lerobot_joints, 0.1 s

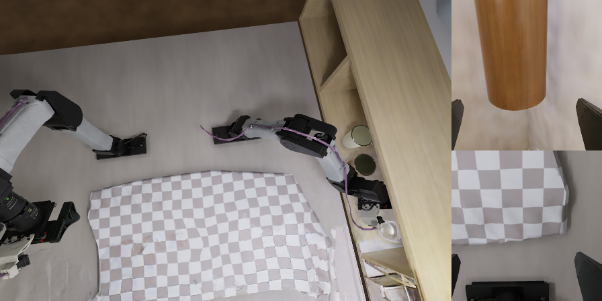R joints -11 85 110 -87 -5 -9, 273 -293 270, 47 0 -88, -1 -100 0, 87. L joints 51 129 84 21 -17 74, 322 769 53, 34 86 -39, 0 -41 -91, 86. Camera 284 163 907, -22 3 -97, 13 99 0
{"right_j1.pos": -10.5, "right_j2.pos": 85.0, "right_j3.pos": 110.1, "right_j4.pos": -87.2, "right_j5.pos": -4.7, "right_j6.pos": -9.0, "right_grip.pos": 100, "left_j1.pos": 50.6, "left_j2.pos": 129.1, "left_j3.pos": 83.8, "left_j4.pos": 21.1, "left_j5.pos": -16.6, "left_j6.pos": 74.3, "left_grip.pos": 99}

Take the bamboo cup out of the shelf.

{"right_j1.pos": -10.5, "right_j2.pos": 85.0, "right_j3.pos": 110.1, "right_j4.pos": -87.2, "right_j5.pos": -4.7, "right_j6.pos": -9.0, "right_grip.pos": 100, "left_j1.pos": 51.4, "left_j2.pos": 130.4, "left_j3.pos": 86.9, "left_j4.pos": 20.3, "left_j5.pos": -15.6, "left_j6.pos": 75.0, "left_grip.pos": 100}
